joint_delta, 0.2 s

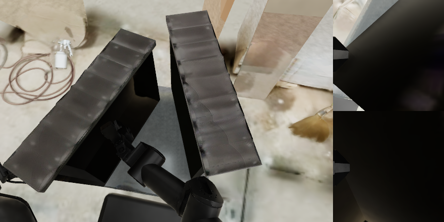R joints -27 -8 81 -63 -34 2 -23, 425 133 49, 70 54 -47, 67 -73 14, 0. L joints 24 62 -32 -95 23 -12 -24, 233 243 55, 32 -71 -63, -89 -46 6, 0. Camera 176 -171 872, 39 11 -92, 18 -98 -4

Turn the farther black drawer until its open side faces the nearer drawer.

R486494503497502496527500 L510487488454488533535500
